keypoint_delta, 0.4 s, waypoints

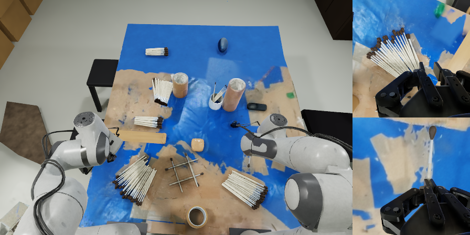R 406 1071 396, -1 100 -1, -95 0 31, 6. L -302 932 326, 1 100 0, -31 0 95, 25. Camera 1140, 0 87 49, 100 0 0

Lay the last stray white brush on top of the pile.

R498495494497500501508500497 L500500500501500496499500504
